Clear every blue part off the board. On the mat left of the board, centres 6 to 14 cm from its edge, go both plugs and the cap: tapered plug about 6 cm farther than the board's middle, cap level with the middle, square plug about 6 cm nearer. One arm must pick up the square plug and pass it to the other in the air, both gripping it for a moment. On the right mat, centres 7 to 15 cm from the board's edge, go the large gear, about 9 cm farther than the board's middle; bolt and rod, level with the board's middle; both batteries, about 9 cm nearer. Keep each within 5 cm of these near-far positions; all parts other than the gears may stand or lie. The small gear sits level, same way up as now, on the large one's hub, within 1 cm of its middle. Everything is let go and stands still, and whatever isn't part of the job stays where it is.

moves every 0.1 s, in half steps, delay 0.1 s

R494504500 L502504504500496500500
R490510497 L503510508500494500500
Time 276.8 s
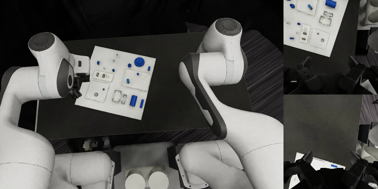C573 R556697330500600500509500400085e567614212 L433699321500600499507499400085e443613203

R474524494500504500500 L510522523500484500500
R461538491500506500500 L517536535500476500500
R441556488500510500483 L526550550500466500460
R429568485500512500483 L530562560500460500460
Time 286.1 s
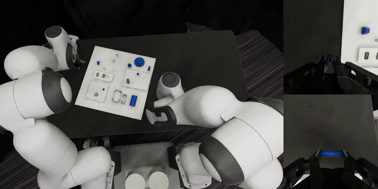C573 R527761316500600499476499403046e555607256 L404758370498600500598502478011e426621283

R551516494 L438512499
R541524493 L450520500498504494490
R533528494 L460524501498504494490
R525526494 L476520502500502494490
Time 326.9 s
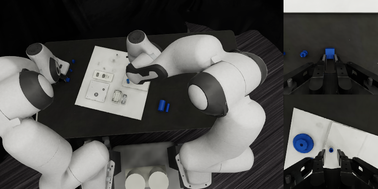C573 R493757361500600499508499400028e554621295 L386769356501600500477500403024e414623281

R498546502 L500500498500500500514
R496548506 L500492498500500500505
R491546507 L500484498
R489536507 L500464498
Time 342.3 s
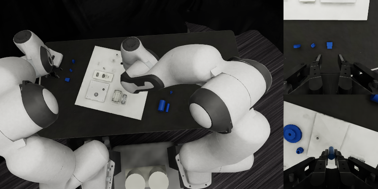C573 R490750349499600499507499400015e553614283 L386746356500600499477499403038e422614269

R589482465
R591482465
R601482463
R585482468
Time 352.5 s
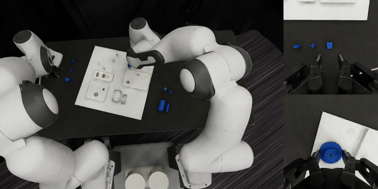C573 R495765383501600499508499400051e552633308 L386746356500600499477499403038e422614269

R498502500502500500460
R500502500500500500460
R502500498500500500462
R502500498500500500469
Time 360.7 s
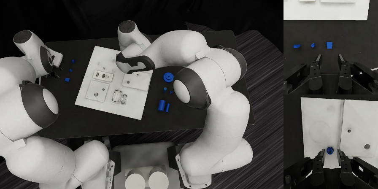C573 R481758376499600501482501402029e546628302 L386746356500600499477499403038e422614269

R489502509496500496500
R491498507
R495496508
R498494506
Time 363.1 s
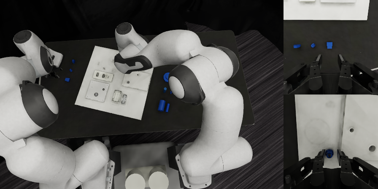C573 R481765376502600498482498402029e543633306 L386746356500600499477499403038e422614269

R495502510
R495502508
R498504506502500502471
R498504502502500502471
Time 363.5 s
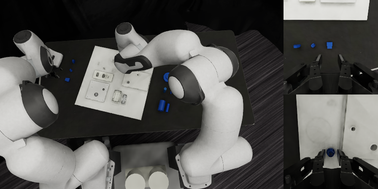C573 R480765377501600499482499402026e543633306 L386746356500600499477499403038e422614269

R500504500500500502474
R500502500500500502484
R502502498500500500487
R502502498500500500487
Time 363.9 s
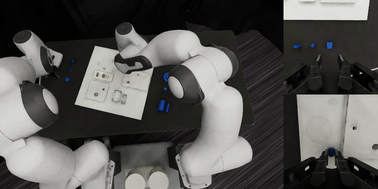C573 R480765377500600500482500402014e543633305 L386746356500600499477499403038e422614269

R502492498500500500487
R502482498
R508458495
R517434493
R543426483
R571426469
R571442461
R582458452494498500490
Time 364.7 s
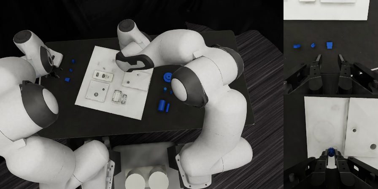C573 R485757379500600502480502402014e546629302 L386746356500600499477499403038e422614269

R588470448494496500490
R594478445494496502490
R598480445
R600480445
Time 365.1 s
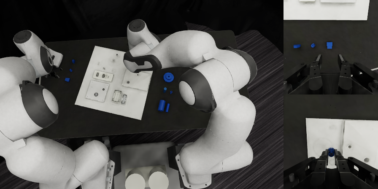C573 R497756374501600500480500402014e551623297 L386746356500600499477499403038e422614269

R601478443
R574478451
R574478453
R576480452
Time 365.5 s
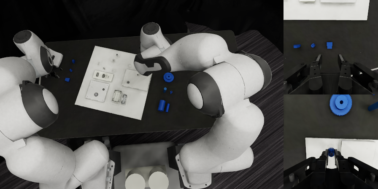C573 R510756370501600499480500402014e555619292 L386746356500600499477499403038e422614269

R586482450
R569482457
R575482458
R580484456
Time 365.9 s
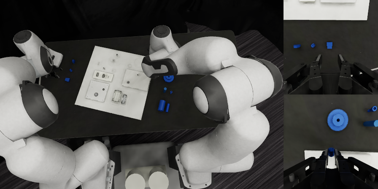C573 R520756366500600499480499402014e558616288 L386746356500600499477499403038e422614269

R582484454
R582490456
R573494459
R561498462
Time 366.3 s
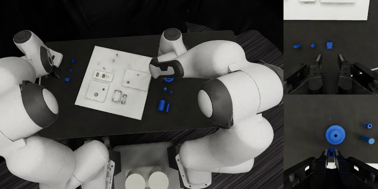C573 R531756363500600499480499402014e560614284 L386746356500600499477499403038e422614269

R546496469
R530502474
R520506479
R513510483
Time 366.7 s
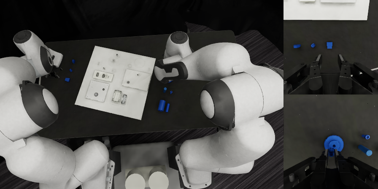C573 R536757361500600499480499402014e561613283 L386746356500600499477499403038e422614269

R511512485
R511514487
R509518489
R509522491
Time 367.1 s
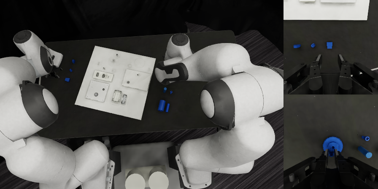C573 R536759360500600500480500402014e561614283 L386746356500600499477499403038e422614269

R507518490
R507514492
R505508492
R505504492
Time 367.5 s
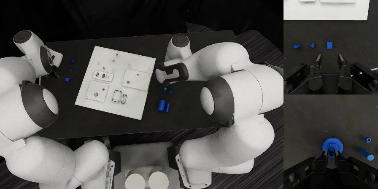C573 R537761359499600499480499402014e562614285 L386746356500600499477499403038e422614269

R505502492
R505502492
R505502492
R504500494
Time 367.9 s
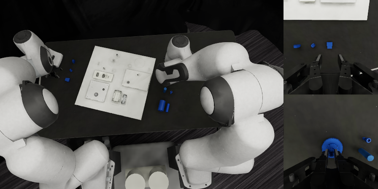C573 R537761359500600499481499402014e562614285 L386746356500600499477499403038e422614269

R504500496
R504500496
R504500496
R504500496
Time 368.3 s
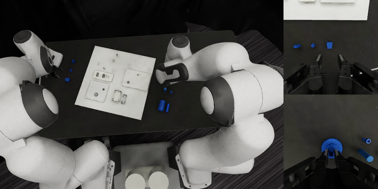C573 R537761359500600499482499402014e562614285 L386746356500600499477499403038e422614269

R504500496
R504500496
R504500496
R502500496
R502500496
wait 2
R500500498500500500516
R500500500500500500516
R500500500500500500516
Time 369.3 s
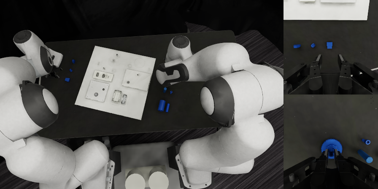C573 R538761358500600499482499402022e562614284 L386746356500600499477499403038e422614269

R498498504500500500508
R495488510
R495480510
R495458510
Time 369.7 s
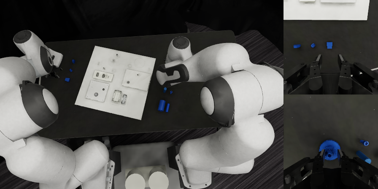C573 R538762357500600499482499402030e562614283 L386746356500600499477499403038e422614269

R495438510
R496412506
R494392502
R492390499
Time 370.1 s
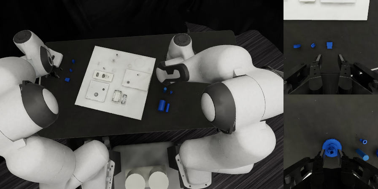C573 R538753359500600500482500402030e561611278 L386746356500600499477499403038e422614269

R492396497
R492420495
R490442493
R490466493
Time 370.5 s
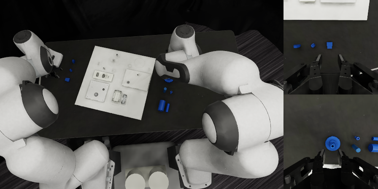C573 R539741359501600501482501402030e560608268 L386746356500600499477499403038e422614269

R488482495
R488490495
R488492495
R488492495
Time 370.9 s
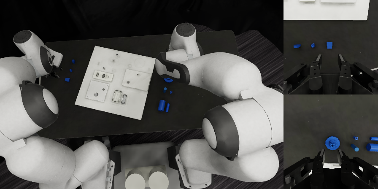C573 R539739359501600501482501402030e560608266 L386746356500600499477499403038e422614269

R488492497
R490492499
R492492501
R496494502
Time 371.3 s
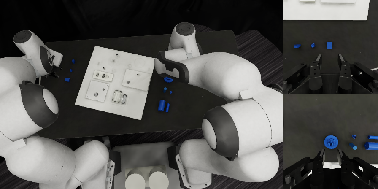C573 R537739359500600499482499402030e559608266 L386746356500600499477499403038e422614269

hold
hold
hold
hold
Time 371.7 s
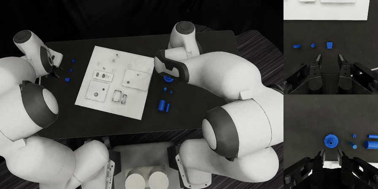C573 R537738359500600499482499402030e559608266 L386746356500600499477499403038e422614269

hold
hold
hold
hold
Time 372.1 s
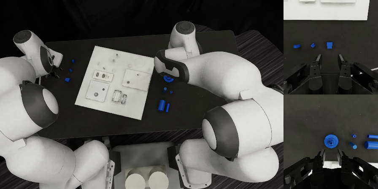C573 R537738359500600499482499402030e559608266 L386746356500600499477499403038e422614269

hold
hold
hold
hold
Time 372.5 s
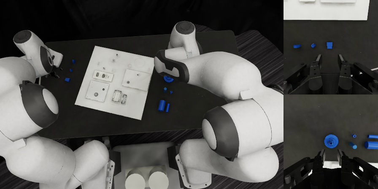C573 R537738359500600499482499402030e559608266 L386746356500600499477499403038e422614269

hold
hold
hold
hold
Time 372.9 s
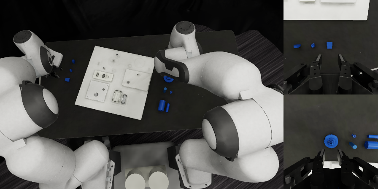C573 R537738359500600499482499402030e559608266 L386746356500600499477499403038e422614269

done
